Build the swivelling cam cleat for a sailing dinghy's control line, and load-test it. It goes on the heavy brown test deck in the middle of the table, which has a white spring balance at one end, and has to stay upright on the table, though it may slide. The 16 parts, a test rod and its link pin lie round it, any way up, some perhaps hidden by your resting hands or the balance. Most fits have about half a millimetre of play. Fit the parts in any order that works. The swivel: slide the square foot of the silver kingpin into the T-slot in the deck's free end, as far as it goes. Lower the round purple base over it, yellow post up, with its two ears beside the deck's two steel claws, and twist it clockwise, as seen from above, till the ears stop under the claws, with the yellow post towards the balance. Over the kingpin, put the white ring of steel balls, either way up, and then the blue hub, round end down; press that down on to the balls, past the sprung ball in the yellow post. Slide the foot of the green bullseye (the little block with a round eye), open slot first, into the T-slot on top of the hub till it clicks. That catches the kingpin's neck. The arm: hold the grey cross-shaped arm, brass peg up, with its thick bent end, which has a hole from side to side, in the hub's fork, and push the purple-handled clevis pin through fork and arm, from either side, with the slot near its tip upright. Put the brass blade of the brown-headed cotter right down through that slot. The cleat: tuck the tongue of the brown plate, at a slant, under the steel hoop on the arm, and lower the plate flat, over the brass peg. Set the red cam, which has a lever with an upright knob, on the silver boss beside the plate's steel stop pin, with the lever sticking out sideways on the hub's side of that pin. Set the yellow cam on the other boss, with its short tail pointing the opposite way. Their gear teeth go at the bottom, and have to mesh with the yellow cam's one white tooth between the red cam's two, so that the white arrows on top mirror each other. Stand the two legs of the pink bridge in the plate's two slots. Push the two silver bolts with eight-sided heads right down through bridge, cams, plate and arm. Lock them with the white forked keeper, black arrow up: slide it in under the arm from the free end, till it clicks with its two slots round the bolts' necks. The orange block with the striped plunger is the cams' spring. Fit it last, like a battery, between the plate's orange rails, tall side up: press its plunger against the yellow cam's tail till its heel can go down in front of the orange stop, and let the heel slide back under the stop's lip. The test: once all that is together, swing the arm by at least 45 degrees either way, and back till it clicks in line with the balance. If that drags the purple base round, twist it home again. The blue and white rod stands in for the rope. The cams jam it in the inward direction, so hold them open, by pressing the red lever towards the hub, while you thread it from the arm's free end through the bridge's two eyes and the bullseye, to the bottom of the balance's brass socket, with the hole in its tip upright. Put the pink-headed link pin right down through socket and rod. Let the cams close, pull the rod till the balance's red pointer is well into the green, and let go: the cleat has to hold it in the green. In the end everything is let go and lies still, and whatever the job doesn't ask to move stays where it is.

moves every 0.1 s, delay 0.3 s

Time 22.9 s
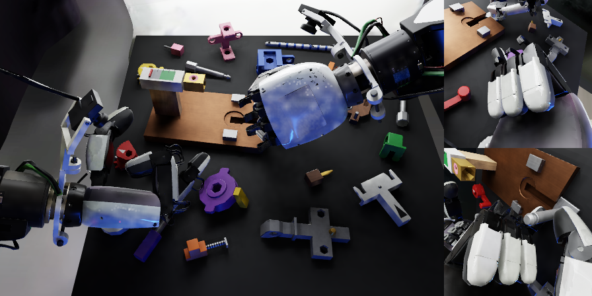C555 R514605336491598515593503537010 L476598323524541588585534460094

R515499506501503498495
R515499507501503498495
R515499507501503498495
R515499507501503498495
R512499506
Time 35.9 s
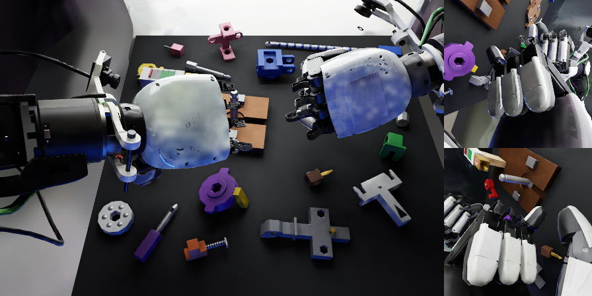C555 R526597336479595521591511540016 L485597315514599491595490530073

L506502501487490496500
L505503501487490497500
L505504500486491497500
L503503502493495498500
L502503503495496499500
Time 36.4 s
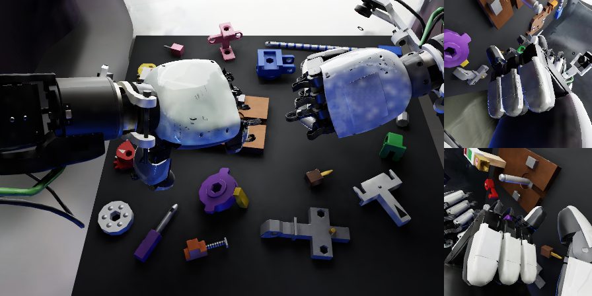C555 R526597336479595521591511540016 L488598314523592469587494548073

L503505499492495498500
L502507499492494498500
L502504500494496499500
L501502500498498500500
L500501502
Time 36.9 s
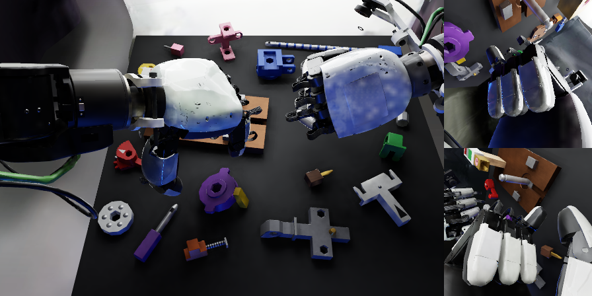C555 R526597336479595521591511540016 L489600313530586459583498556073

hold
hold
hold
hold
hold
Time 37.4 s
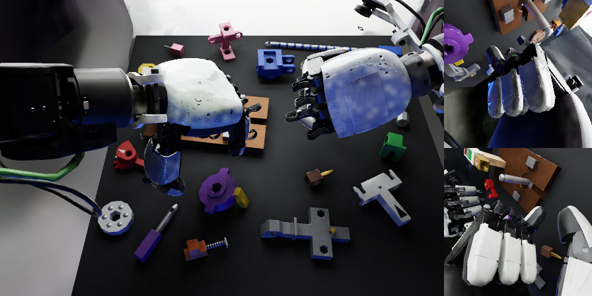C555 R526597336479595521591511540016 L489601314531585457581499558073

L503507496
L506512492499500499500
L507512490
L506511491
L506510493
L505510493
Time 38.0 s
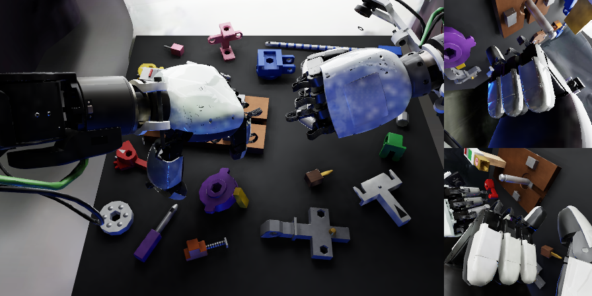C555 R526597336479595521591511540016 L490603313532585458581499559073

L505508494
L504507494
L503507495
L502507495
L502507496
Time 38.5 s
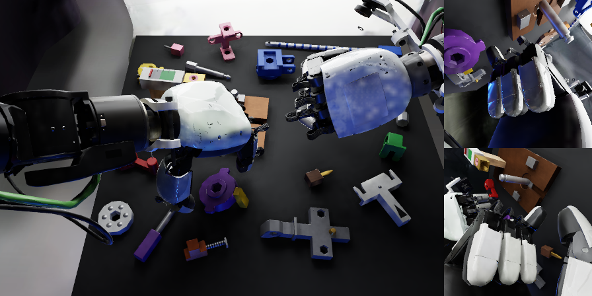C555 R526597336479595521591511540017 L492607311532585458581499559073

L502504497500500500460
L502502498500500500460
L501501499499500500460
L500501499500501500460
L500500500500501500460
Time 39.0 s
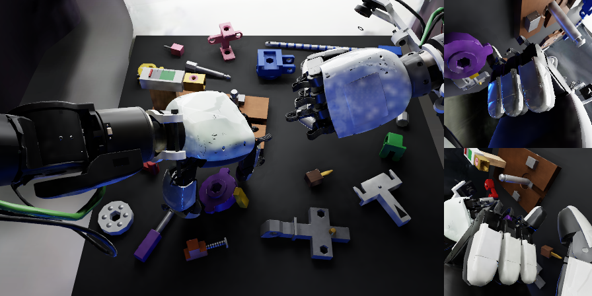C555 R526597336479595521591511540017 L493610310532585458581499559058

L501500499500500500460
hold
hold
hold
hold
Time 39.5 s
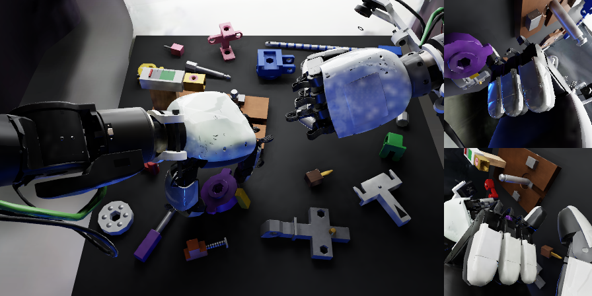C555 R526597336479595521591511540017 L493610309532585457581499559053

L499495500
L498489501
L498478501
L498469504
L499477505
L498489505
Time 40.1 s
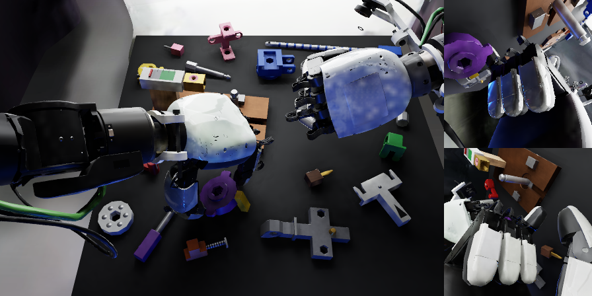C555 R526597336479595521591511540017 L493609308531584455581501558053

L498496502
L499498501
L500498501
L500498501
hold
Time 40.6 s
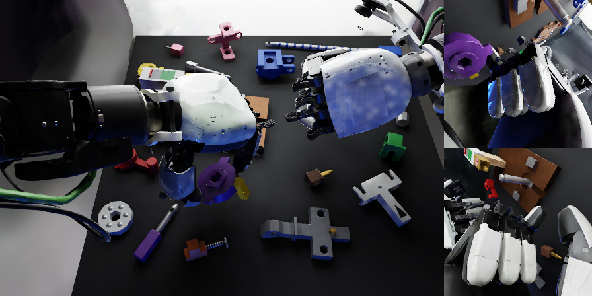C555 R526597336479595521591511540017 L493602309531585457581500558053

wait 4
L501491500495497494490
L501483501491494489490
L499481505491493487490
L497484506490491487490
L497487506489491487490
L498489505489492487490
L498491505489492487490
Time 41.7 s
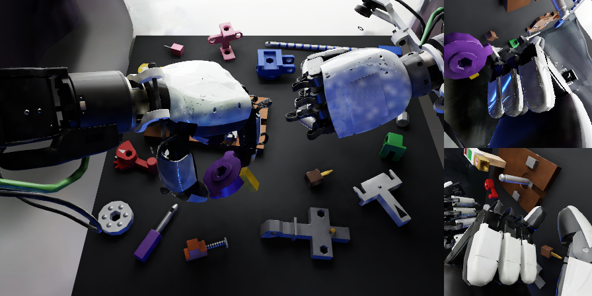C555 R526597336479595521591511540017 L495595308549571449575495566053

L499491504489491487490
L499492504489491487490
L500492504489492487490
L500493504489492487490
L500493504489492487490
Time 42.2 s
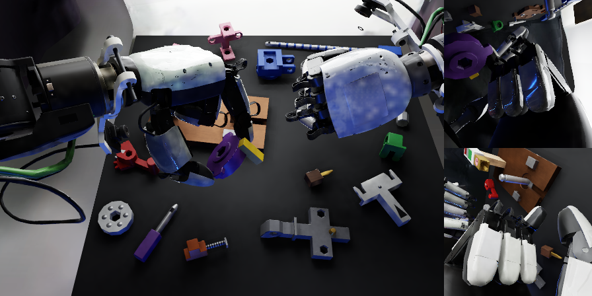C555 R526597336479595521591511540017 L495589310569549446565493576053

L501494503488492486490
L502494503488492486490
L502495503488492487490
L502495502489493487490
L502496502489493487490
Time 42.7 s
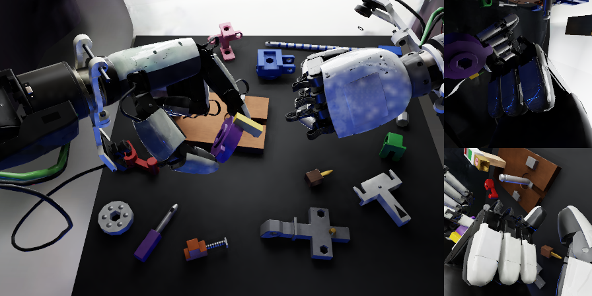C555 R526597336479595521591511540017 L496584312586517451550496587053

L503496502488492486490
L504496502488492486490
L504496500489492486490
L504496500489492487490
L503496501488492486490
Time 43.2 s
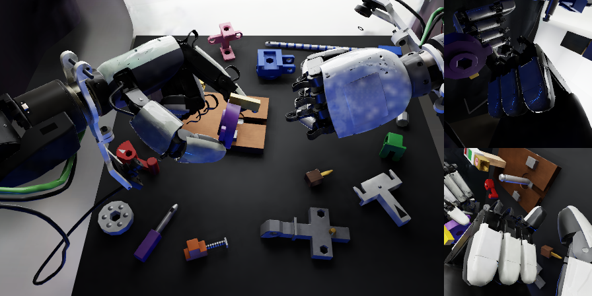C555 R526597336479595521591511540017 L497581314592490462539502592053

L504496501488493486490
L505497500488493486490
L505497500488493486490
L504497500488493486490
L504497500488493486490
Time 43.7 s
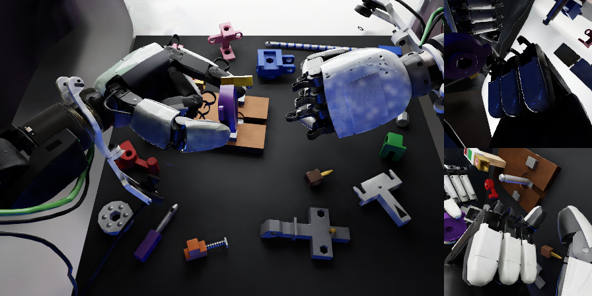C555 R526597336479595521591511540017 L497577317590461482525514596053

L505497499488492486490
L505498499488492486490
L505498499488493486490
L505498499488493486490
L505498500488493486490
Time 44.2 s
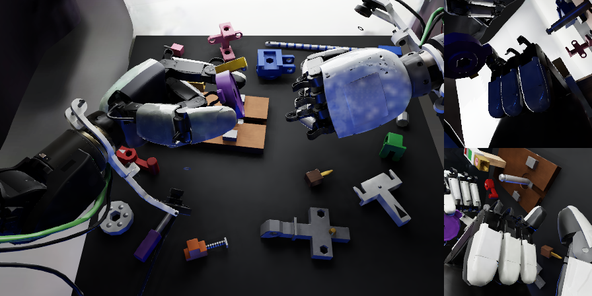C555 R526597336479595521591511540017 L498574318579439504517528595053

L505498499488493486490
L505498499489493486490
L506498499488492486490
L506498500488492486490
L506499499488493486490
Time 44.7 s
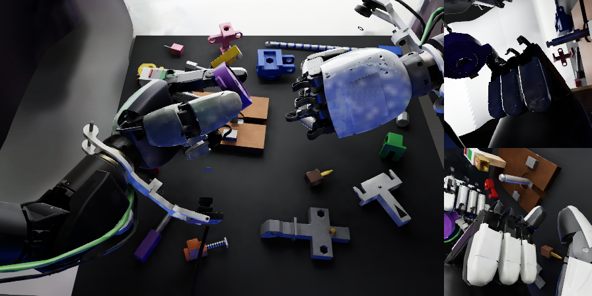C555 R526597336479595521591511540017 L499573319563426525513541590053

L505499499488493486490
L505501499489493485490
L505502499489492485490
L506502498493496492490
L506501497497499497490
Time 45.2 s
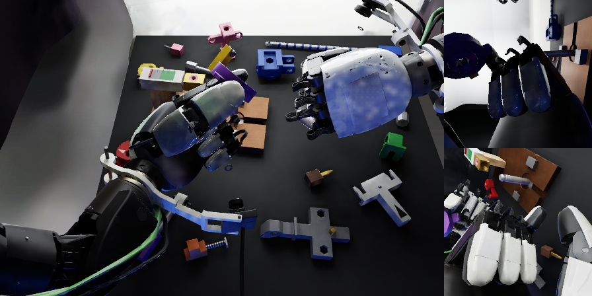C555 R526597336479595521591511540017 L499572320537421550513557581053

L503499498
hold
hold
hold
hold
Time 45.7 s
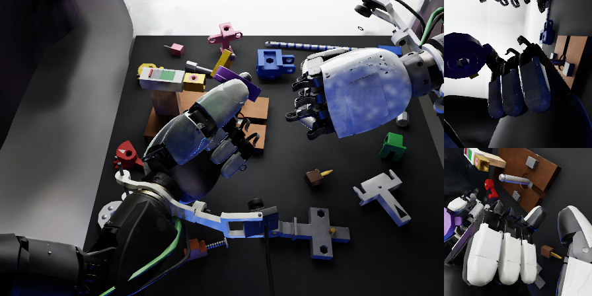C555 R526597336479595521591511540017 L501573320529422556514561578053

R499487500496504501540
R499474499492507502540
R497462499490509504540
R498458500489511504529
R497459501489512503520
R496460500489512503513
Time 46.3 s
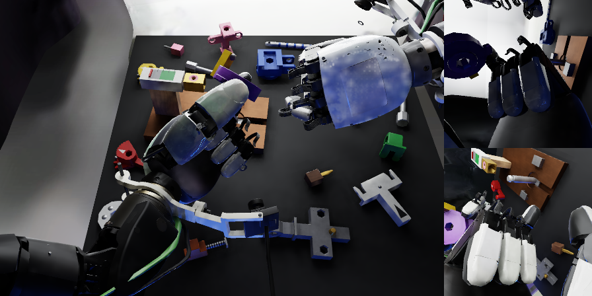C555 R525591335477597511593518532047 L500573320528422556513561578053

R494462499490512504508
R493464499490512504506
R492466498489511504505
R491468498489511504505
R490470497490511504500
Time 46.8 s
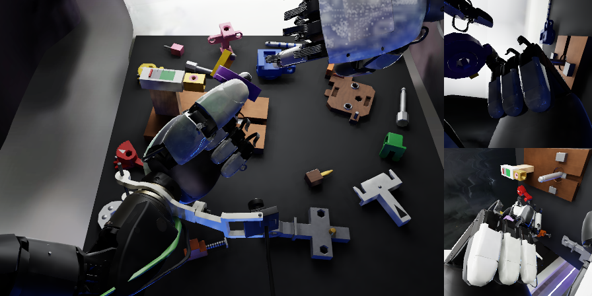C555 R522575334473596495596527510063 L500573320528422556513561578052

R489473496489512503500
R487476495489512503500
R485479495490511504500
R481486492489511504500
R480492490489511503500
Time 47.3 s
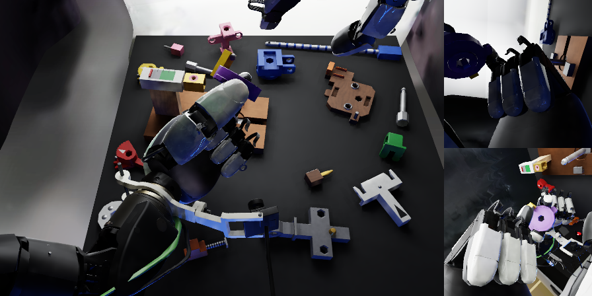C555 R516561331465591478593531481064 L500573320528422556513561578052

R485496494494506502500
R488503495497503501500
R489508494497503501500
R490510493497503501500
R490509492497502501500
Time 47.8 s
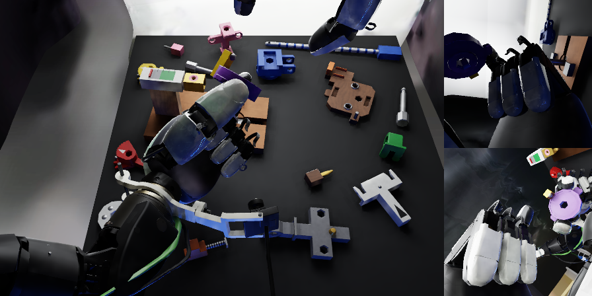C555 R510557328457585470588532464064 L500573320528422556513561578052

R492507494497502501500
R493506495
R494506496498501500500
R494506495498501500500
R494506496498501500500
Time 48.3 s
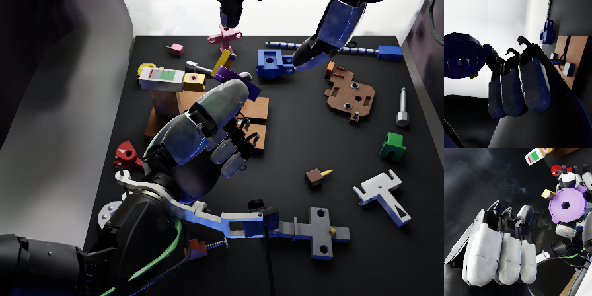C555 R506561326454583469585532458064 L500573320528422556513561578052

R495504496
R497502498
R498500499
R498500499
hold
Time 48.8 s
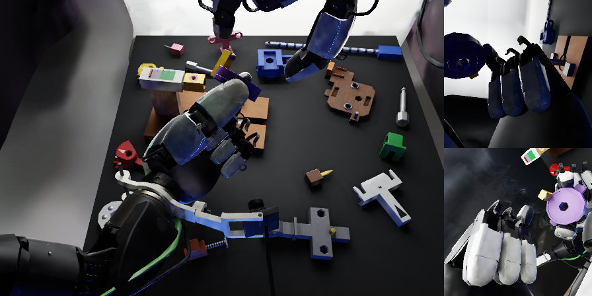C555 R505562324454582468585531456064 L500573320528422556513561578052

R495507496
R492512494
R491514492
R494509494
R495507495
R496507496
R495507496
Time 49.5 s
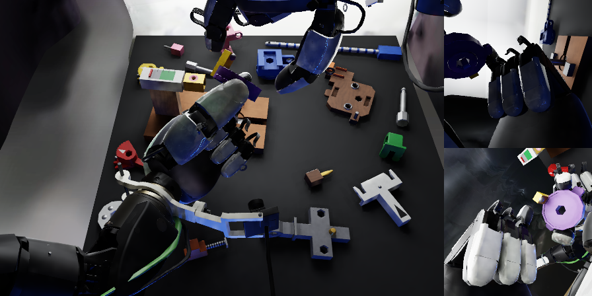C555 R502566323454583468585531457064 L500573320528422556513561578052

R495507496
R496506496
R496506496
R496506496
R497504497500500500460
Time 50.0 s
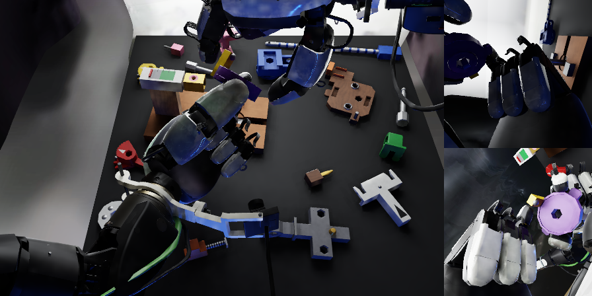C555 R501569322454583468585531457064 L501573320528422556513561578052

R498502498499500500460
R499501499499500500460
R499500500500500500460
R499500499500500500460
R499500499500500500460
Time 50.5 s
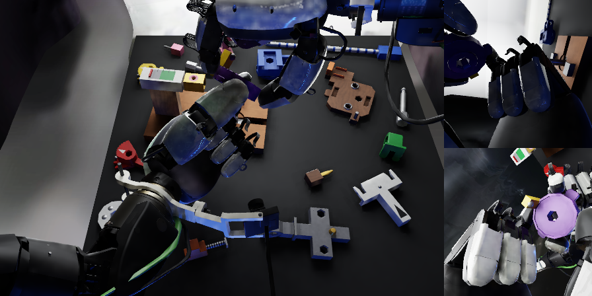C555 R500570321454583468585531456051 L500573320528422556513561578052

hold
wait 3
L500500500500501500520
L500500500501501500520
L499504497501500500516
L497508495500500500510
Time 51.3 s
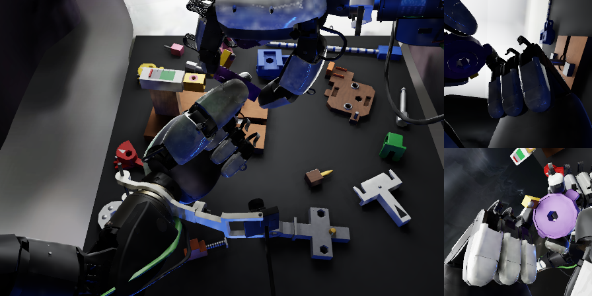C555 R500570321454583468585531456051 L500573320528422556513561578052

L495514493499500500507
L495517491498500500506
L496514494498500500505
L497512494
L496511494
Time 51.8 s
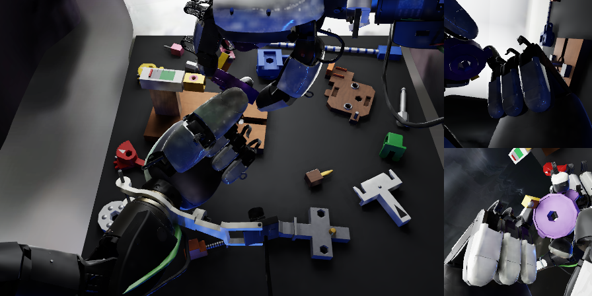C555 R499571320454582467585530456051 L500575317528421555515560579062

L496511494
L496510495
L496509496
L496509496
L496509496
